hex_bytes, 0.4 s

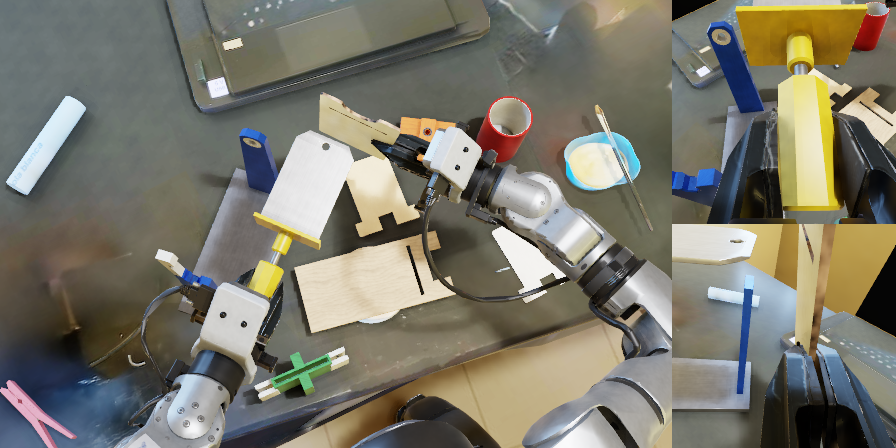R 52 778 341, -89 10 45, 43 -20 88, 3. L -73 758 174, 33 42 85, 92 8 -39, 26. Camera 979, 0 95 30, 100 0 0

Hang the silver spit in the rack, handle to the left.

7B17B68038237A28ACFFF7DD8A28367B081B844FFF
